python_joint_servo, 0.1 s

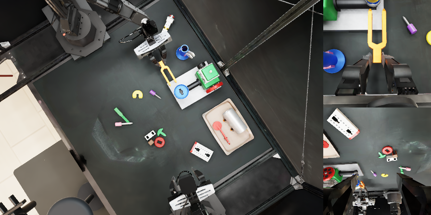R joints -4 -52 52 -7 55 7, 43 -245 196, 10 56 -82, -99 16 -1, 67. L joints 49 0 43 -48 36 -88, 209 157 65, -2 -56 -83, -100 6 -1, 16. Camera 92 -31 1059, 2 3 -100, 84 -55 0
right.servo_j([-0.067, -0.901, 0.910, -0.113, 0.965, 0.123])
right.gripper.move(0.067)
left.servo_j([0.860, -0.001, 0.751, -0.832, 0.626, -1.532])
left.gripper.move(0.016)

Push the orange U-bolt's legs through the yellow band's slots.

left.servo_j([0.851, 0.046, 0.709, -0.833, 0.629, -1.554])
left.gripper.move(0.000)
